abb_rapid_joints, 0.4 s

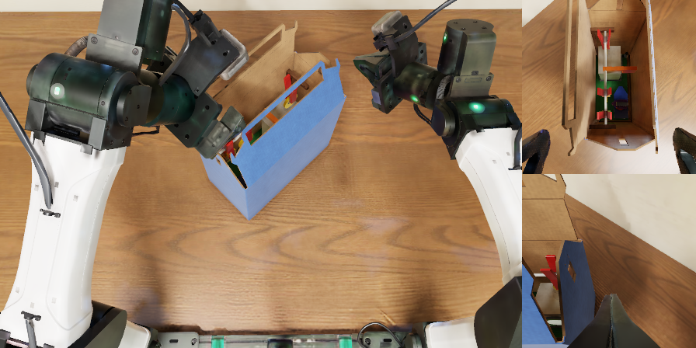R joints 4 93 78 -20 -35 -23, 458 -130 258, 62 61 -49, 70 -72 -1, 0. L joints -17 96 124 -87 18 25, 331 99 352, 37 -42 -83, -72 -69 3, 92. Camera 53 36 883, 32 0 -95, 0 -100 0
T_ROB_R: MoveAbsJ [3.5,93.3,77.7,-20.0,-35.2,-22.7], vmax, fine, tool0;
T_ROB_R: g_MoveTo 0.0;
T_ROB_L: MoveAbsJ [-17.4,96.2,124.2,-86.9,18.1,24.6], vmax, fine, tool0;
T_ROB_L: g_MoveTo 92.3;

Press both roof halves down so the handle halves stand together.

T_ROB_L: MoveAbsJ [-21.4,102.1,126.3,-90.4,11.1,22.6], vmax, fine, tool0;
T_ROB_L: g_MoveTo 93.0;
